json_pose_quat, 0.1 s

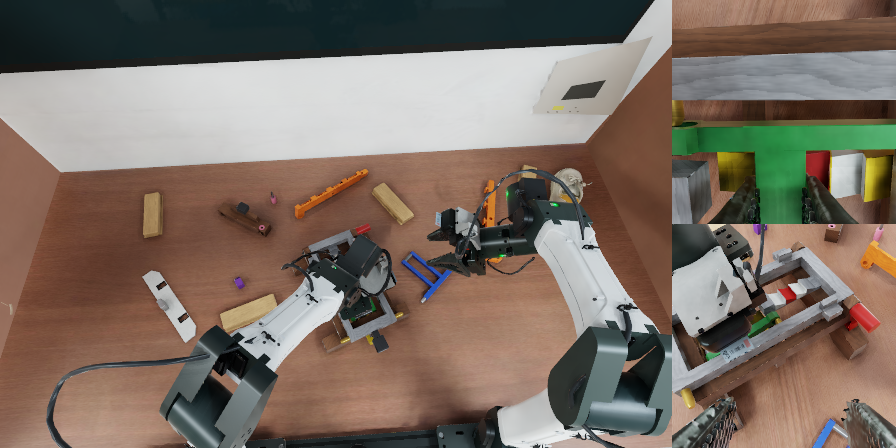R 343 -169 213, 19 79 -58, 97 -24 0, 50. L 309 -9 79, 24 -18 -95, -93 -32 -17, 20. Camera 57 43 865, 48 -3 -88, -7 -100 -1
{"right": {"position": [0.343, -0.169, 0.213], "rotation": [0.285, -0.698, -0.548, -0.361], "gripper": 0.050}, "left": {"position": [0.309, -0.009, 0.079], "rotation": [0.005, 0.800, -0.581, 0.151], "gripper": 0.020}}

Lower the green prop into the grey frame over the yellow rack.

{"left": {"position": [0.311, -0.007, 0.079], "rotation": [-0.002, 0.802, -0.578, 0.151], "gripper": 0.000}}
